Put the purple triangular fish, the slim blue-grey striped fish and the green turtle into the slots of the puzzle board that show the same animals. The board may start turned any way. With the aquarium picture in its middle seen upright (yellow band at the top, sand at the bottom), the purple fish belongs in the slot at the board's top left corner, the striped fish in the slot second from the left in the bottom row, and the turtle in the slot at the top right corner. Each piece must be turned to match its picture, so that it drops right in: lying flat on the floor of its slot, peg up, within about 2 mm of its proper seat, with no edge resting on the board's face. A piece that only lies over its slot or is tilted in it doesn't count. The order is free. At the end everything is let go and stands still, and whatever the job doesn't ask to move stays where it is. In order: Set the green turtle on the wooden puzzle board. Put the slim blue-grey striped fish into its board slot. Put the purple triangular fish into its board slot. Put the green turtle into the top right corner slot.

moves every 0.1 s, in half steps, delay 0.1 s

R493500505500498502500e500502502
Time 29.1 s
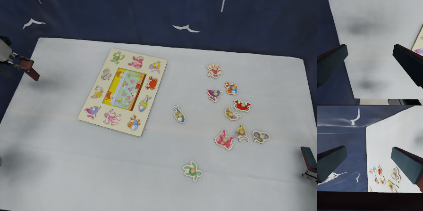C566 R591623282514536592491593465078e531597135 L392621328499600500599501485079e377601267

R470498520501494506500e503510510 L504500501
R436496537502486512500e507516519 L504500501
R402492552502478518500e510524529
R375488559501472522500e513530539
R351482561498466527500e515534548
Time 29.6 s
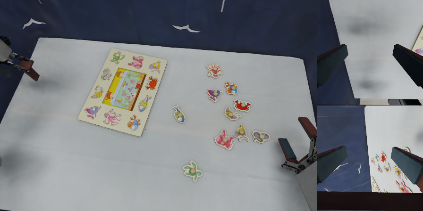C566 R566621293490536593481591463078e532602142 L392621328499600500599501485079e377601267

R330478555496462527500e518538558
R316474545491458525500e519538564
R306476528485454524500e522538572
R309478508482454519500e523536578
R319486486476454513500e525534581
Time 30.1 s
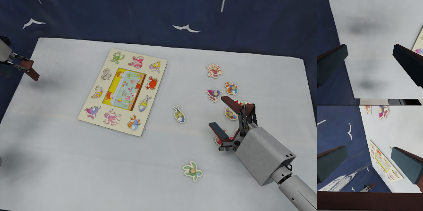C566 R520616299450540577479581445078e537610157 L392621328499600500599501485079e377601267

R334496466471456506500e526532589
R360506450467458496500e529528593
R386518437464462487500e530524599
R422528434463470479500e530518599
R454536432462478471500e530512599
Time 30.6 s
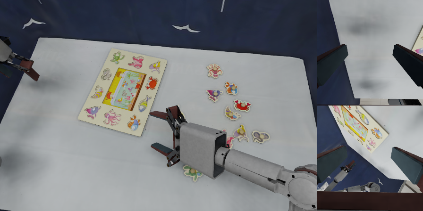C566 R484620282431562536506555417078e543616180 L392621328499600500599501485079e377601267

R487542437463484463500e530506599
R517542445468492458500e529502597
R540536454472500455500e530496591
R560532464475504453500e528492587
R569522476481510452500e525488583
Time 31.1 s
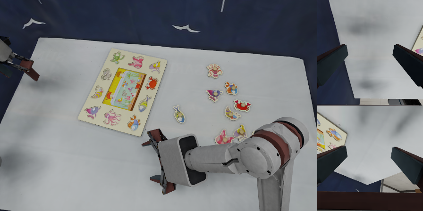C566 R489631265459591507526519405078e550617202 L392621328499600500599501485079e377601267

R575514484486514454500e524486573
R573506488490514459500e523486564
R566500495493516465500e521486554
R556496498496514470500e516488544
R543496502499510478500e512490531
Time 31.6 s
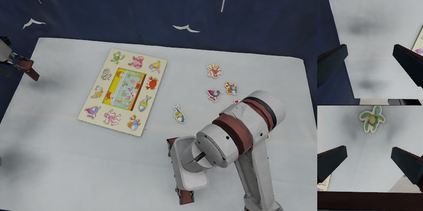C566 R506633260493600499516500401078e554614217 L392621328499600500599501485079e377601267

R527498504500506488500e510494517
R511500507e507498507
R507500505
R505500505
R505500505
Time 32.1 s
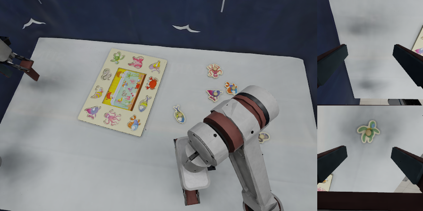C566 R509632260498600499514499401078e555613220 L392621328499600500599501485079e377601267

R505500505
R505500505
R503500504
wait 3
R502506500500500500460
R504510499500500500460
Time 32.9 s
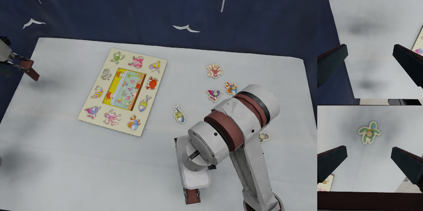C566 R510633261499600499514500401060e556613220 L392621328499600500599501485079e377601267

R506514501500500500466
R508516501500500500485
R506512499
R504508499
R502504500
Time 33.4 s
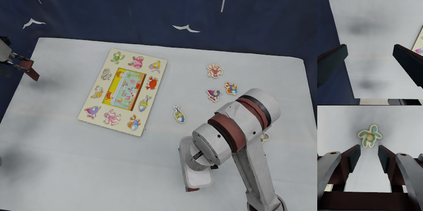C566 R511635261499600500513500401035e559614219 L392621328499600500599501485079e377601267

hold
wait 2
R506510501500500500494
R514518502500500500494
R523522503500500500495
R523524503
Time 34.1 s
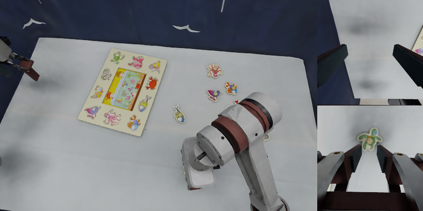C566 R514639262499600500514500401029e561615217 L392621328499600500599501485079e377601267

R516522502
R510520501
R504514499
R502510498
R500504500500500500471
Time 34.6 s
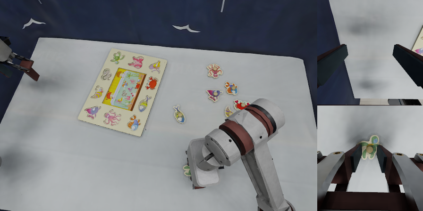C566 R516643262499600500514500401029e564616214 L392621328499600500599501485079e377601267

R500502500500502500471
R500500500500500500483
R500500500500500498489
R500500500500500500489
R500500500500500500489
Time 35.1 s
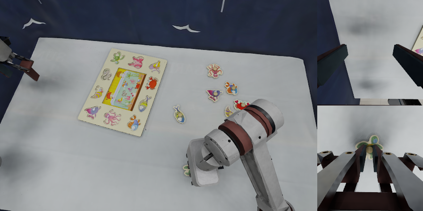C566 R516643262499600500513500401012e564616215 L392621328499600500599501485079e377601267

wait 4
R500488500
R500478500
R487472512500512500490
R474468530500524500490
R454476549500538502490
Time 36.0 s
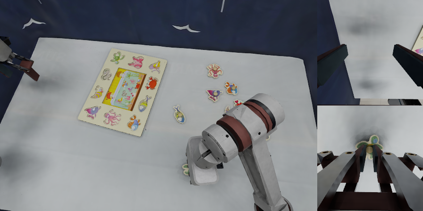C566 R514638264500600499505499400012e558614218 L392621328499600500599501485079e377601267

R442486564502550502490
R436496567500554500490
R434500565500554500490
R447506554500544502490e460474532
R457510540500532502490e479480527
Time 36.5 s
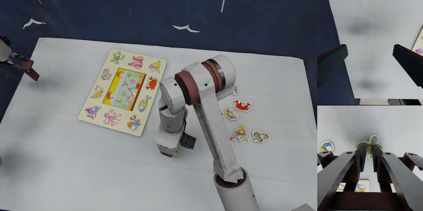C566 R498638281499600500457499410012e543608224 L392621328499600500599501485079e377601267

R481518523500516500490
R493524505
R500520500
R502514498
R500510500
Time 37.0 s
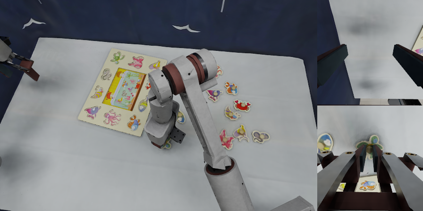C566 R496642284499600500451499413012e542607226 L392621328499600500599501485079e377601267

R500508500e513502504
R500504500e511500507
hold
hold
hold
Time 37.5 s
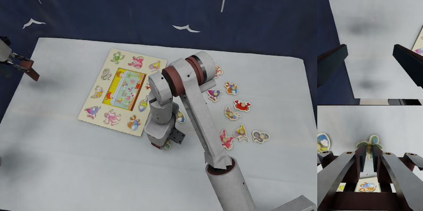C566 R496643284499600500451499413012e543607226 L392621328499600500599501485079e377601267

R500500500500500500515
R500500500500500500515
R500500500500500500513
hold
hold
hold
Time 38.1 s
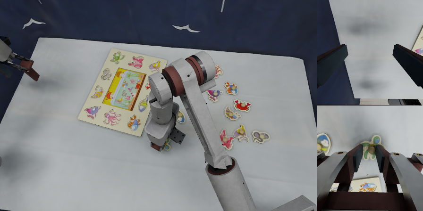C566 R496643284499600500451499413025e543607227 L392621328499600500599501485079e377601267

hold
R500486500
R500472500
R504468512500480500509
R508466527500460500509
R516472544502444500506
R521478552502434500500e557466575
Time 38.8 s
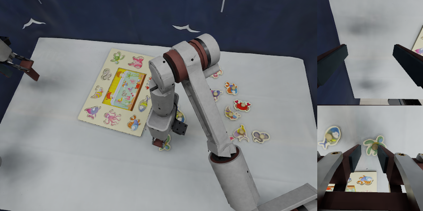C566 R497636288498600499477499403033e547603235 L392621328499600500599501485079e377601267

R525480553500430498500e563462576
R528482557502430498500
R521488548502442498500
R519494538500456498500
R515508524500476500500
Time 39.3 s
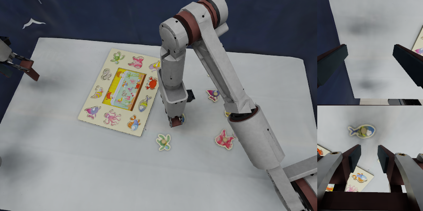C566 R503633300499600499535499406033e558596249 L392621328499600500599501485079e377601267

R514520512500492500500
R511518505
R506512501
R502506500
hold
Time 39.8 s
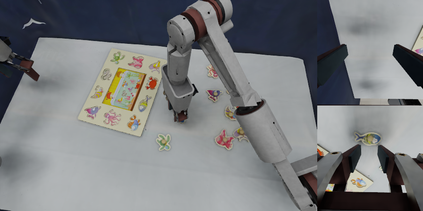C566 R505636303499600500538500408033e561595250 L392621328499600500599501485079e377601267

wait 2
R506508503502500500495
R515516506502500500495
R519522506
R521524505
R515522504
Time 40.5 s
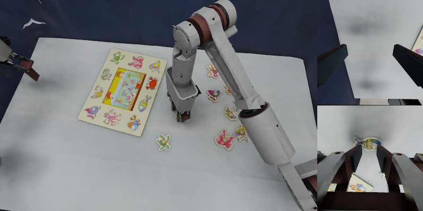C566 R508640304499600500538501408029e563597249 L392621328499600500599501485079e377601267

R508518503
R504514501
R502510500
R500504500500500500472
R500502500500500500472
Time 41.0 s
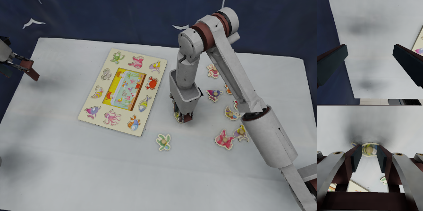C566 R509643304499600500538500408018e565598247 L392621328499600500599501485079e377601267

R500500500500500500483
R500500500500500500489
R500500500500500500489
R500500500500500500489
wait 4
R500486500
R500474498
R480466513500514500490
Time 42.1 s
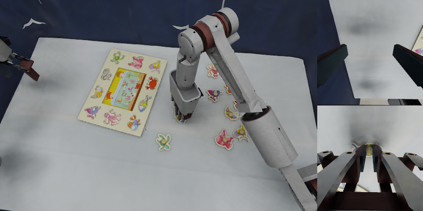C566 R510642304500600500539500408012e562596249 L392621328499600500599501485079e377601267

R459462526500530500490
R430468538500546500490
R412476548500560500490
R402482550498564500490
R404486547498564500490
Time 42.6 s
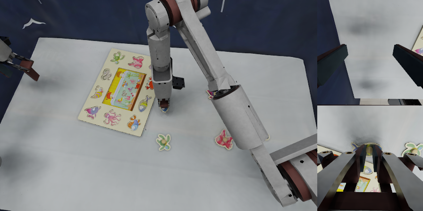C566 R490635316501600499485499401012e545586255 L392621328499600500599501485079e377601267

R418492535498552500490
R435498525500540500490
R463508507500524500490e479478507
R485516492500508500490e500502498
R499514494
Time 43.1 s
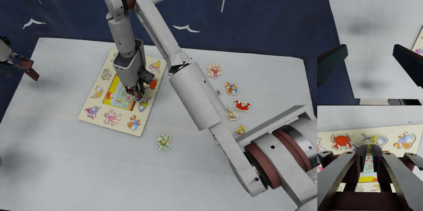C566 R478636319500600498460499408012e533578257 L392621328499600500599501485079e377601267

R499508494
R499504496
hold
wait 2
R503504495
R507508489
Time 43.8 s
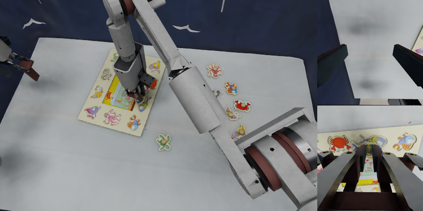C566 R478637318500600499460499408012e534580256 L392621328499600500599501485079e377601267

R508510487
R507510489
R503508492
R503508494
R501508496
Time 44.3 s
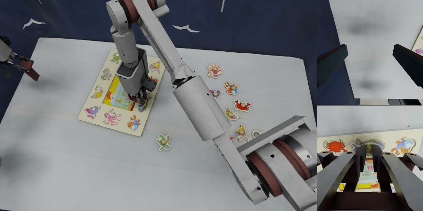C566 R480639316500600499460499408012e535582255 L392621328499600500599501485079e377601267

R499506496
hold
hold
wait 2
R501504496
R501506492
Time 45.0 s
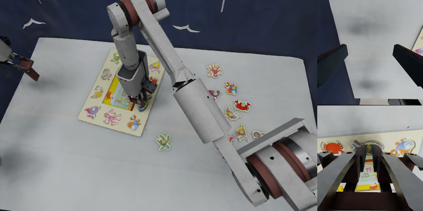C566 R480640315500600499460499408012e535583254 L392621328499600500599501485079e377601267

R501506492
R501504496500502500490
R502506498
R500506500
R500506500
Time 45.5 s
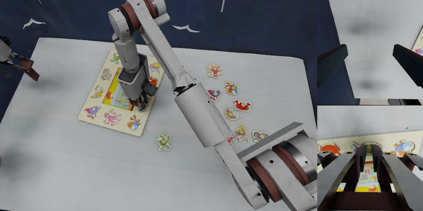C566 R480641314500600499459499409012e536585253 L392621328499600500599501485079e377601267

R500508500
R500504500
Re509498505
Re509498505
hold
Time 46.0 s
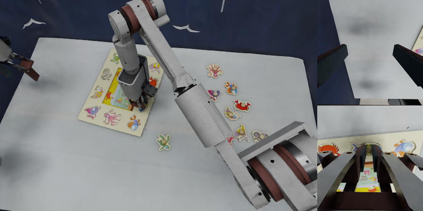C566 R480642314500600499459499409012e536585253 L392621328499600500599501485079e377601267

hold
hold
hold
R500500500500500500515
R500500500500500500515
R500500500500500500513
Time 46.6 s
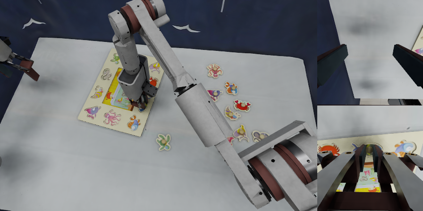C566 R480642314500600499459499409022e536585253 L392621328499600500599501485079e377601267

hold
hold
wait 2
R500494500500500500509
R500486500500500500509
R500476500500500500507
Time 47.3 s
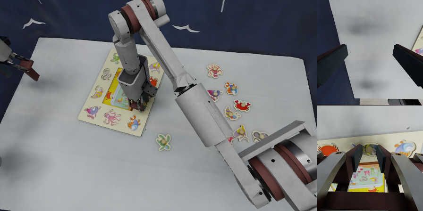C566 R480641314501600498459499409032e536584254 L392621328499600500599501485079e377601267

R500470500
R500472502
R500476500
R498486500
R498496500
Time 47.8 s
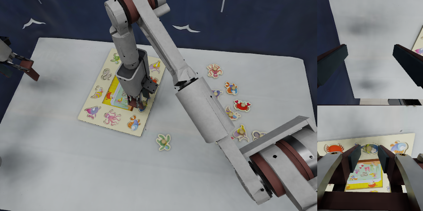C566 R480636314501600499459499409033e537583255 L392621328499600500599501485079e377601267

hold
hold
R502498502499498506500e506506497
R513494506498496516500e519520489
R532490514498494529500e536538479
R562488524501494538500e552552469
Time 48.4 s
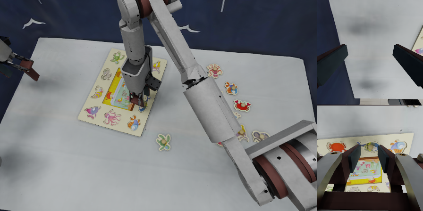C566 R483633316489599498464494407033e541587252 L392621328499600500599501485079e377601267

R599490533507498539500e563562457
R638494538515502536500e568562448
R664498532518506530500e567560444
R668504522519510520500e561550447
R647506510515510510500e548538455
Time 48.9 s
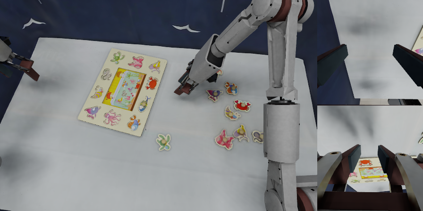C566 R521631324460591513465498407033e555601241 L392621328499600500599501485079e377601267

R595506503511508505500e528522472
R536502501504504501500e510510486
R508502497
hold
hold
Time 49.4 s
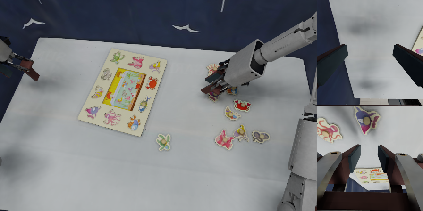C566 R530632324459590517462500408033e560605236 L392621328499600500599501485079e377601267

hold
R506508497
R511518494
R511518494
R508512497
R504506499
hold
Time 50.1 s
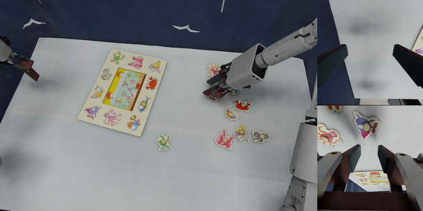C566 R531635324459590517462500407033e561606235 L392621328499600500599501485079e377601267

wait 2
R510508499500500500495
R522516495500500500495
R529522494
R529524494
R520522495
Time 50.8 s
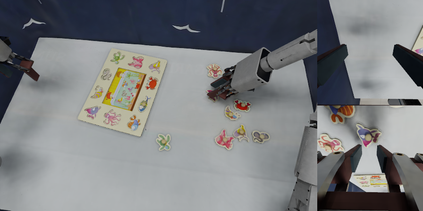C566 R537639323459590517462500407029e563607233 L392621328499600500599501485079e377601267

R512518498
R504514499
R502510500
R500506500500500500471
R500502500500500500471
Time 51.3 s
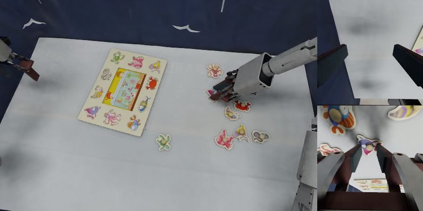C566 R538642323459590517462500407015e565608231 L392621328499600500599501485079e377601267

R502500498500500500483
R502500498500500500489
R500500500500500500489
R500500500500500500489
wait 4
R500486500
R500474500
R475468497
